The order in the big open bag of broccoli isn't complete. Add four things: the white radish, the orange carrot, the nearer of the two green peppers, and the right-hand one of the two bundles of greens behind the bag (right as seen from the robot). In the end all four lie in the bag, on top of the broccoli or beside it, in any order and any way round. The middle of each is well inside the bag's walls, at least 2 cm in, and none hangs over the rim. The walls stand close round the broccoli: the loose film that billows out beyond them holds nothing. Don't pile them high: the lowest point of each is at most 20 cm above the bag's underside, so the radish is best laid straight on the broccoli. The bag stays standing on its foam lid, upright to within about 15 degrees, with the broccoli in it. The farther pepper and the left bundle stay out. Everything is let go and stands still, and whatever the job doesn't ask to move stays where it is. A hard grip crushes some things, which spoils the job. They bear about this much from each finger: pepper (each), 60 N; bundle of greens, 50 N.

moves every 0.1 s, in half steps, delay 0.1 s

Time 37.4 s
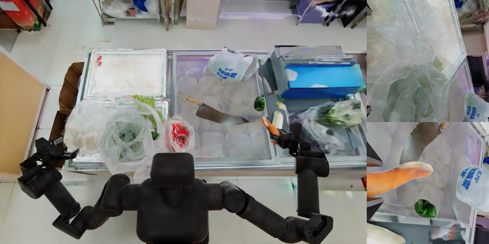C570 R629753331476569568594501533044e617706215 L357739309540559570586501450107e383746216

R399428516504472500490
R399430514502472498490
R399426516502470498490
R439452512502482500490
R478480507504494500490
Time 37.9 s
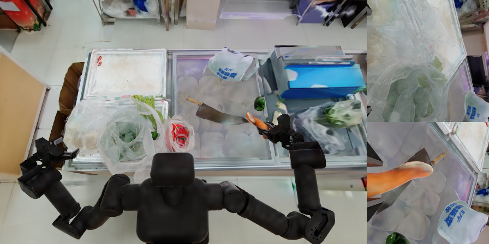C570 R606737334461569561584501554044e618703218 L357739309540559570586501450107e383746216

R498496502
R498496502
R498494504
R498494504
R498496502
R498496502
hold
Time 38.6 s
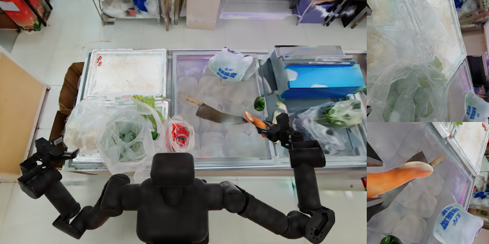C570 R605736334460568561584500555044e619703219 L357739309540559570586501450107e383746216

hold
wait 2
R498500504e502498504
R493498512500496498490e505494516
R484498527500494496490e510490529
R472496542500490496490e515486545
